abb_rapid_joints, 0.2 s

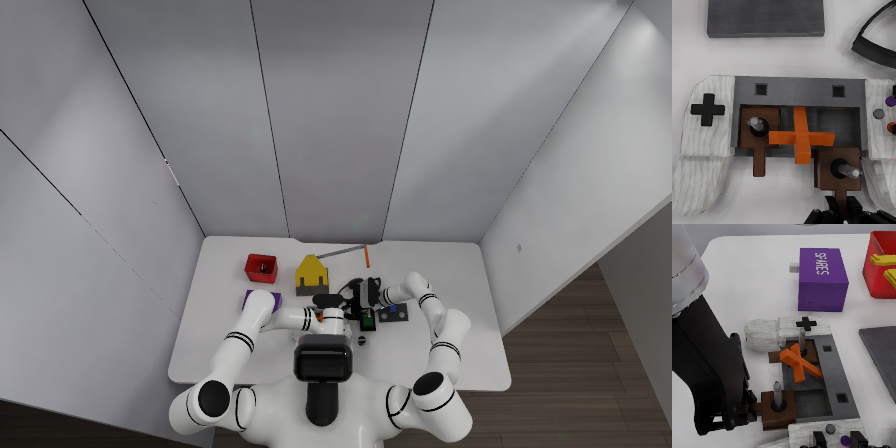R joints 46 99 -123 -32 -67 -62 78, 377 -76 62, 4 68 -73, 100 -6 0, 25. L joints -80 -118 154 66 122 70 -273, 296 -25 43, 20 0 -98, 3 -100 0, 10. Camera -121 -16 1337, 57 -2 -82, -1 -100 1
T_ROB_R: MoveAbsJ [46.0,99.5,-123.0,-32.0,-67.1,-62.2,78.4], vmax, fine, tool0;
T_ROB_R: g_MoveTo 24.5;
T_ROB_L: MoveAbsJ [-80.4,-117.7,153.6,66.0,122.0,69.9,-272.6], vmax, fine, tool0;
T_ROB_L: g_MoveTo 9.8;

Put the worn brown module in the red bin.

T_ROB_R: MoveAbsJ [46.3,99.5,-123.3,-31.7,-67.3,-62.2,78.5], vmax, fine, tool0;
T_ROB_R: g_MoveTo 24.7;
T_ROB_L: MoveAbsJ [-80.3,-117.7,153.9,67.0,122.3,70.2,-273.4], vmax, fine, tool0;
T_ROB_L: g_MoveTo 5.5;
